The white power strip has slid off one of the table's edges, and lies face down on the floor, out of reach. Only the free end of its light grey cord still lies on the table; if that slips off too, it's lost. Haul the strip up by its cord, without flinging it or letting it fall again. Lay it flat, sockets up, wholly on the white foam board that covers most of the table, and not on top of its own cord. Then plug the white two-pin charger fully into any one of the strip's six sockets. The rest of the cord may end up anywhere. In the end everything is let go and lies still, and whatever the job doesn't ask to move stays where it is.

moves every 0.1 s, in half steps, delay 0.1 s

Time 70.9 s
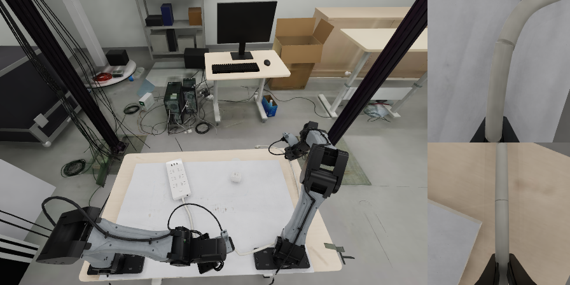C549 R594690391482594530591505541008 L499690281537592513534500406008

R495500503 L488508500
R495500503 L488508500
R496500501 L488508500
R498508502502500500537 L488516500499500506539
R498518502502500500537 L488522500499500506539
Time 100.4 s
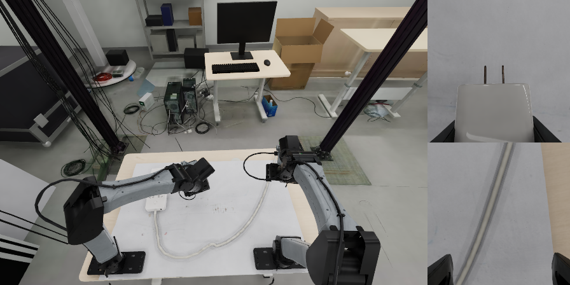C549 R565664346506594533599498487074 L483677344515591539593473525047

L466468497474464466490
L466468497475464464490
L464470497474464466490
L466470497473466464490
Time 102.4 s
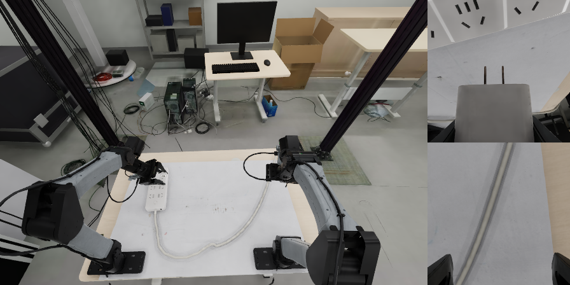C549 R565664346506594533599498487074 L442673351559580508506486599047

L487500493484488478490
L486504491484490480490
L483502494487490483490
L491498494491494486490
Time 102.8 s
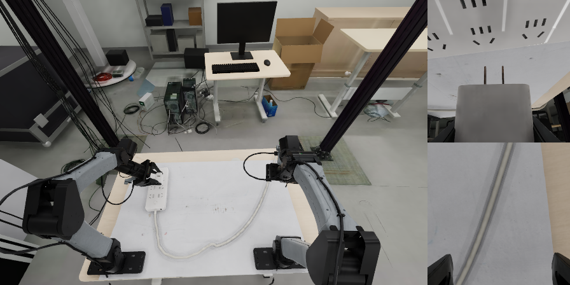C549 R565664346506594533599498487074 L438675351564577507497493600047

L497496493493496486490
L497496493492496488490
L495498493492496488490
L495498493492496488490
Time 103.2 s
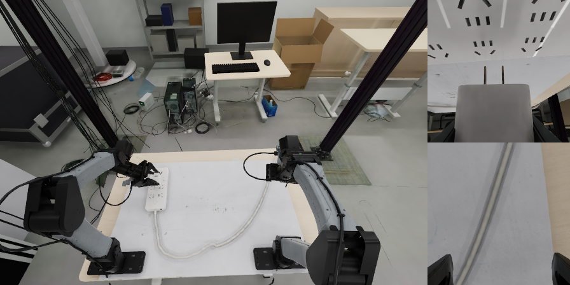C549 R565664346506594533599498487074 L435676352566575507493496600047

L497496493492498488490
L502494492494500489490
L506490491496500491490
L510486492498502491490
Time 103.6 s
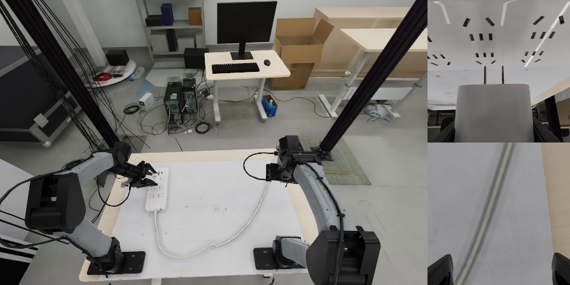C549 R565664346506594533599498487074 L433678352567574507491499600047

L510486492498502491490
L510486492497502493490
L509488494497500493490
L509488494497500493490
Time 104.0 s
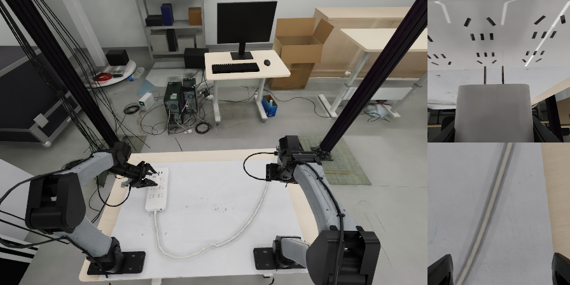C549 R565664346506594533599498487074 L433678352568573507492499600047

L509488494497500493490
L509488494497500493490
L509488494497500493490
L509488494497500493490
L507488493499500494490
L507490495
L505492497
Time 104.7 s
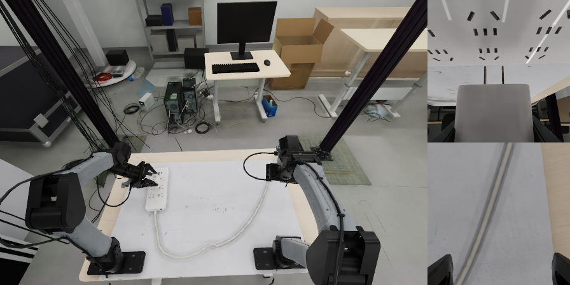C549 R565664346506594533599498487074 L434677351569572506492500600047

L503492496
L502494498
L502494498
L502494498
L502494498
L502494498
L502494498
L500494498
L500494498
L500496498
L500496498
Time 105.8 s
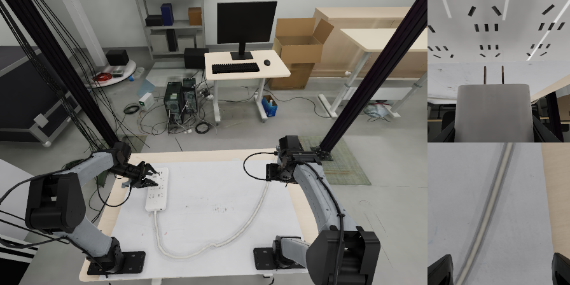C549 R565664346506594533599498487074 L434677351570571506492500600047

L500500498
L502504498
L503512496502502500490
L504518499
L503514505
L503512507
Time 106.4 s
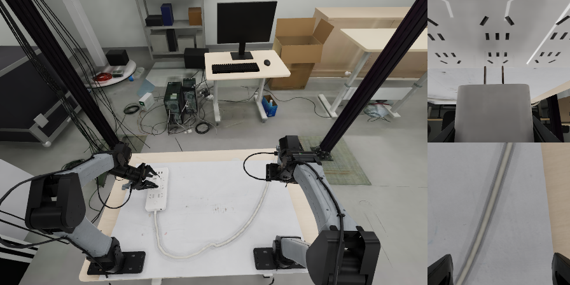C549 R565664346506594533599498487074 L434679350570571505492502600047

L502512509
L501514506
L501514506
L501512506502502502490
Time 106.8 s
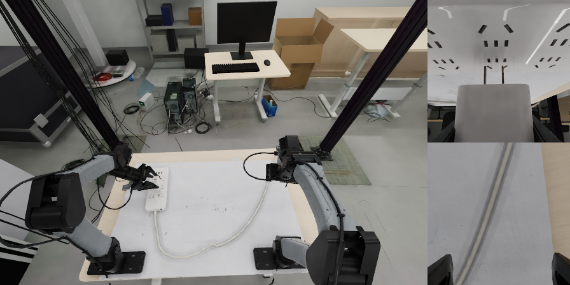C549 R565664346506594533599498487074 L434680350570571506492500600047

L499514504
L497516504499502504490
L498518502
L498518502
L498518502
L498518502
L498516502
L498516502
L498516502
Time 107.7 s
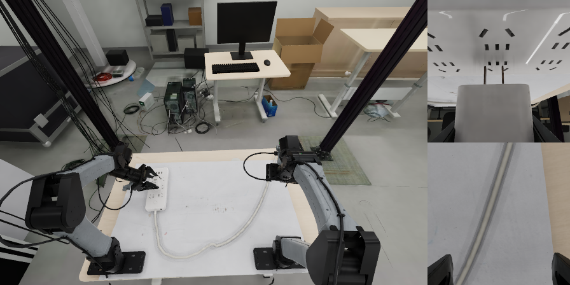C549 R565664346506594533599498487074 L434680349570571505492501600047

L498516502
L498514502
L498514502
L498514502
L498514500
L498512502
L498512502
L498510502
L498510502
L498510502
L497510504
L497510504
L497510504
L497510504
L497510504
L497510504
L497510504
L497510504
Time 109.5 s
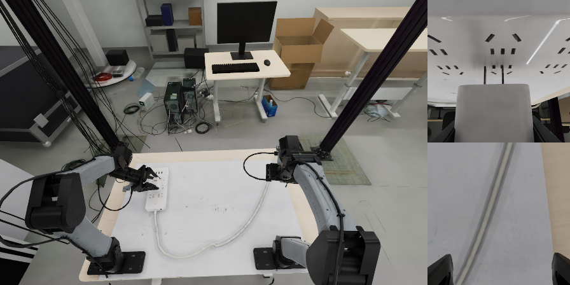C549 R565664346506594533599498487074 L434681349570571505492501600047

L498510502
L498508500
L498508502
L498508500
L496508499
L496508499
L496508499
L496508499
L498508500
L498508500
L498508500
L496508499
L496508499
L496508499
L498508500
L495512497497500505490
L493514494497500505490
L493514496497500505490
L495514497
L495514497
L494514499
L496514499
L496514501
L496514501
L497514504
L497514505
L497514505
L497514505497500505490
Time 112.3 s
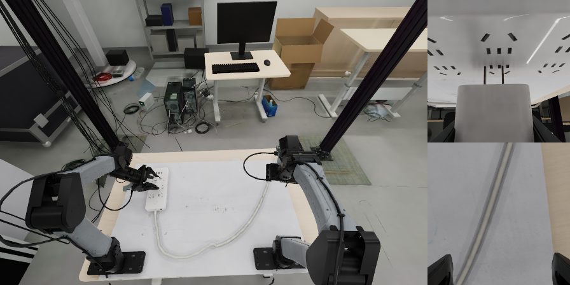C549 R565664346506594533599498487074 L434681349570571505492500600047

L497514505497500505490
L496514507497500505490
L496514507497500505490
L496514507496500507490
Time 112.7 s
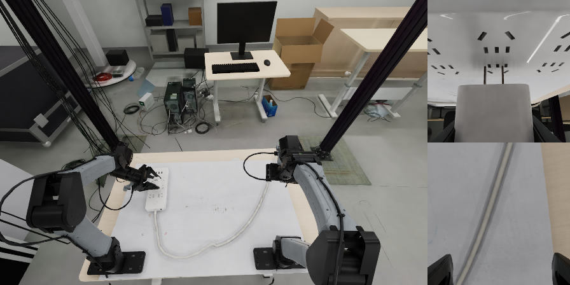C549 R565664346506594533599498487074 L435681350571571505493500600047

L496514507496500507490
L494514507496500507490
L493514505496498507490
L495508505
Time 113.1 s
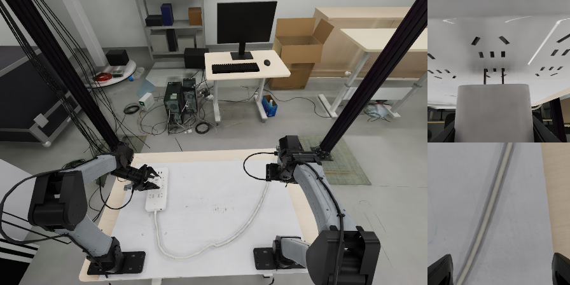C549 R565664346506594533599498487074 L435683350569572504493501600047

L499496504
L499494504
L499494504
L499494504
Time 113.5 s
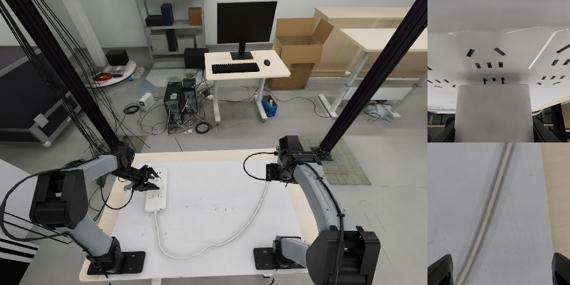C549 R565664346506594533599498487074 L434684350568574503493501600047

L499494504
L501494504
L501494504
L499494504
L499494504
L500494502
L502494502
L501494504
L500494502
L500494502
L500494502
L502494502
L502494502
L500494502
L502494502
L502494502
L502494502
L500494502
L498500500
L496506499
L495512497500500502490
L493516494
L491520492
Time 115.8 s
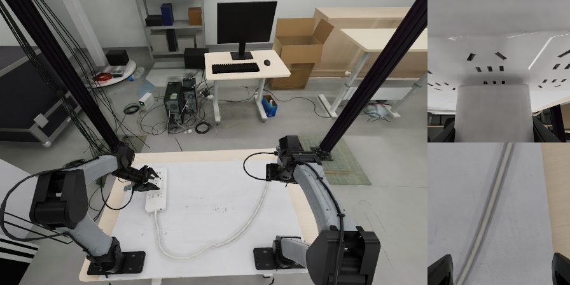C549 R565664346506594533599498487074 L434685350567574504493501600047

L489522492497500504490
L488526489
L486532487495500505490
L486530487495500505490
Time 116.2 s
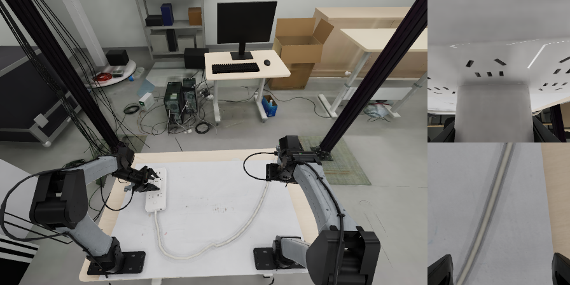C549 R565664346506594533599498487074 L434685350568573504493501600047

L488530487494500507490
L492522490495500505490
L497514493498500502490
L500506498498500500490
L504498501501500496490
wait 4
L502500500500500498526
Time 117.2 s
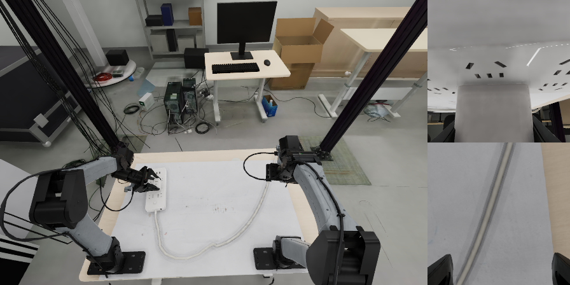C549 R565664346506594533599498487074 L434685350569572505493500600047

L502500500500502498526
L502500500500502498524
hold
hold
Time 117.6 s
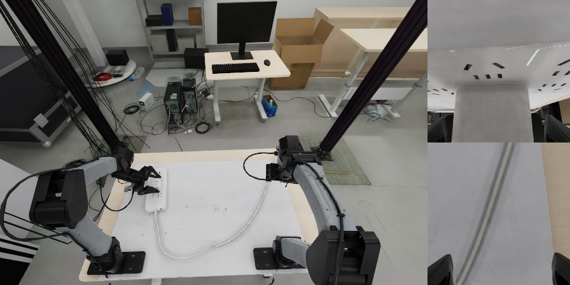C549 R565664346506594533599498487074 L434685350569572505493500600072

hold
hold
hold
hold
L496490499
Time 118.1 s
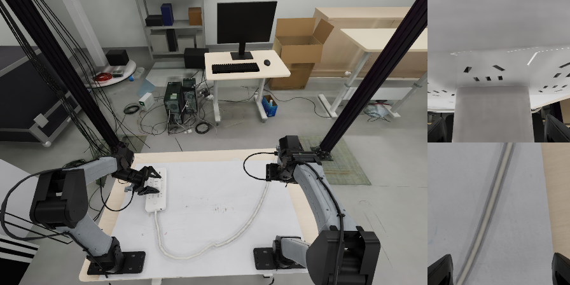C549 R565664346506594533599498487074 L434686350570572505493500600072

L490484498
L476462499
L463442501
L455414499
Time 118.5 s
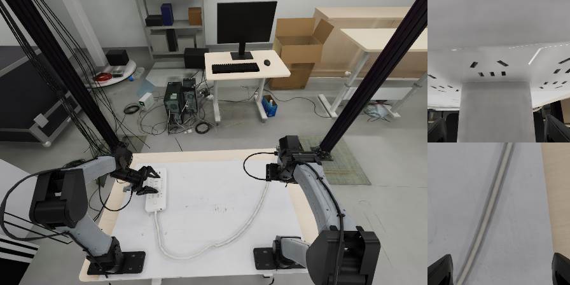C549 R565664346506594533599498487074 L432684350570571504493501600072

L457394491
L469400483
L480414478
L491448474
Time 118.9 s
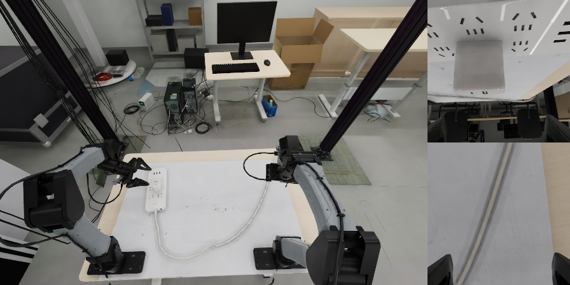C549 R565664346506594533599498487074 L425671353570571507492498600072

L497470477
L497480485
L498482491
L497482495
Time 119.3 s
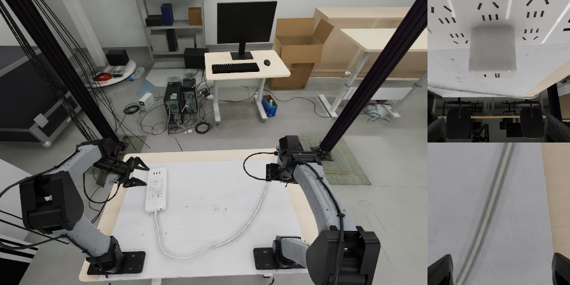C549 R565664346506594533599498487074 L425668350571571503494501600072

L496482497
L496482497
L496484499
L496484499
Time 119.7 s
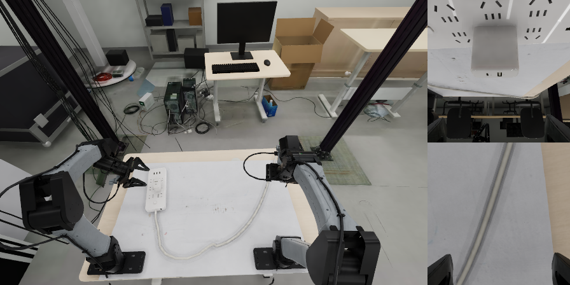C549 R565664346506594533599498487074 L425667350571571503494502600072

L496490499
L496494499
L496496499
L496496499
L498496500
L498496500
L498496500
L498496500
L498496500
L498496500
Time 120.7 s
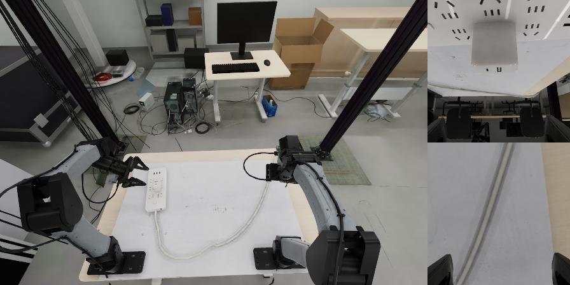C549 R565664346506594533599498487074 L425666350570571504494501600072

hold
hold
hold
hold
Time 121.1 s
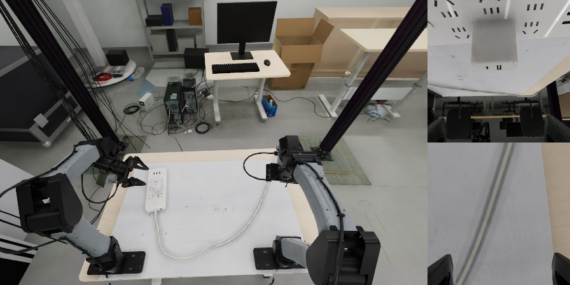C549 R565664346506594533599498487074 L425666349570571505494500600072

hold
hold
hold
hold
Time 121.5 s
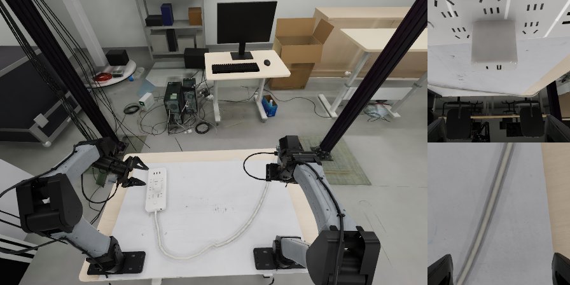C549 R565664346506594533599498487074 L425666349570571505494500600072

hold
hold
hold
hold
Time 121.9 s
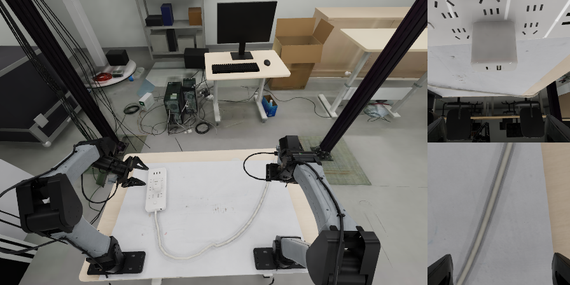C549 R565664346506594533599498487074 L425666350570571505494500600072

hold
hold
hold
hold
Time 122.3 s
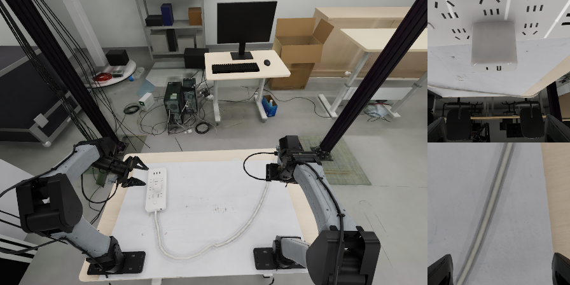C549 R565664346506594533599498487074 L425666349570571505494500600072

done
